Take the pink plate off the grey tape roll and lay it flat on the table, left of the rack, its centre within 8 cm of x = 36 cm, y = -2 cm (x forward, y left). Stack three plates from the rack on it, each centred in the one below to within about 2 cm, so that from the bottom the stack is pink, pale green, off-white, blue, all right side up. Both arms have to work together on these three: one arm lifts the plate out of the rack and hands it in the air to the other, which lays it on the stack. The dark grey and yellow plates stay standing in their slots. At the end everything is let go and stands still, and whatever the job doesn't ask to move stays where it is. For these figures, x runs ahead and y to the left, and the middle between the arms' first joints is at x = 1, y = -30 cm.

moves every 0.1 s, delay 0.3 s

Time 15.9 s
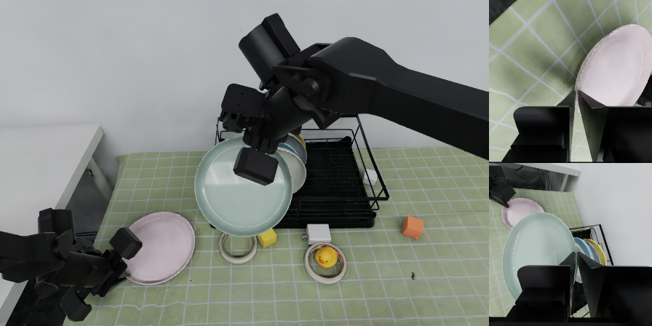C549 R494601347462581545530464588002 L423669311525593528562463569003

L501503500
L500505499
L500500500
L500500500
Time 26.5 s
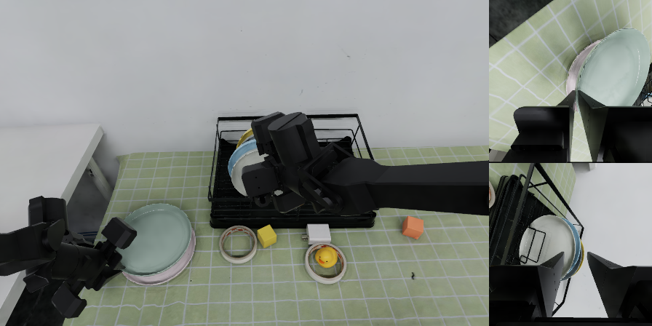C549 R501620356466551579476414545036 L423660311522593529557463574003

R494510517499499499500 L500508499
R495506511 L500506499501501500497
R496503506 L499504500
R498502502
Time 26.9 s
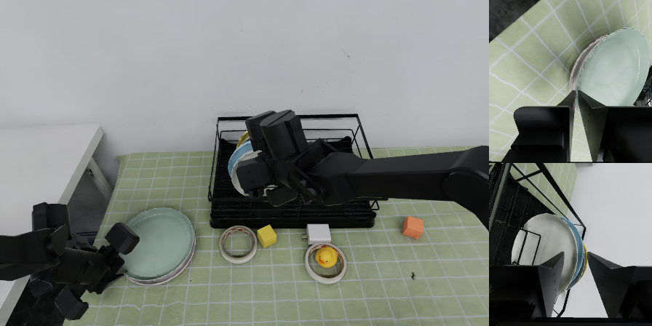C549 R499625364466552578476415546036 L423664311523593530560463571003

hold
hold
hold
R500500500500500500463 L500498499500501500514
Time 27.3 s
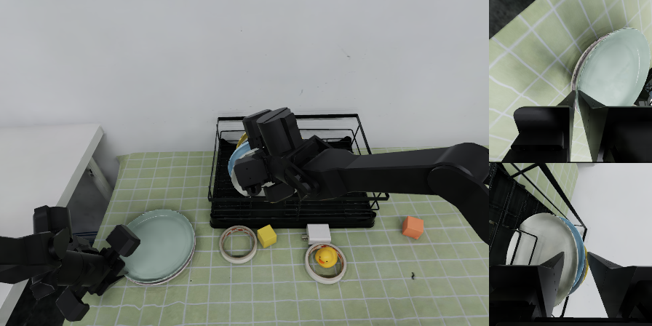C549 R497626366466553578475415547036 L423665311523593530561462570003

R499500500500500500463 L500497499500501500514
R500500500500500500479 L498493497500500500513
L497490496
L497484495
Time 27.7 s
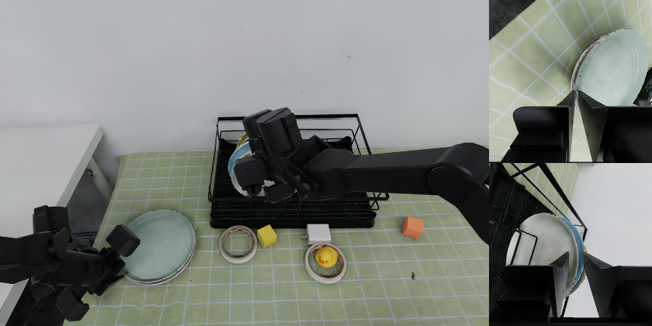C549 R497626366466553578475415547012 L423665311524592530561462569012

L498480494
R500492501502500500497 L507477494502500503500
R500484501504500500497 L517475495504500506500
R500467502507500500497 L527476496506500508500
